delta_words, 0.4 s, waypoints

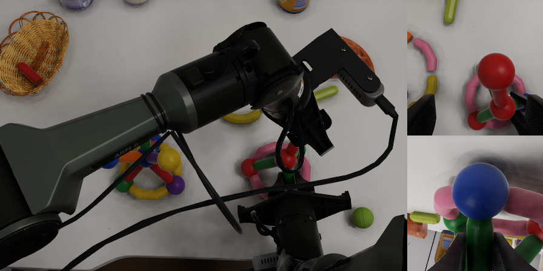R 132 753 209, 6 63 77, -97 20 -10, 17. L 121 605 270, 32 92 22, 53 1 -85, 63. Camera 805, -1 93 36, 100 1 0

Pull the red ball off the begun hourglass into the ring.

R right 0 close 12 L right 29 down 38 away 3 cw 2 tipright 1 open 1
